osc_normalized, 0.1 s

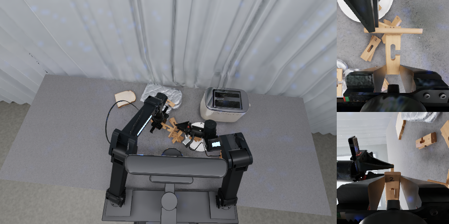R 373 -33 148, 31 93 -22, -10 -19 -98, 27. L 381 53 139, -10 -20 -98, -87 50 -1, 27. Camera 73 25 1054, 39 0 -92, 3 -100 1

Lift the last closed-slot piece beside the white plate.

[0.000, 0.000, 0.000, 0.000, 0.000, 0.000, 0.63, -0.010, -0.025, 0.004, 0.001, 0.011, -0.023, 0.64]
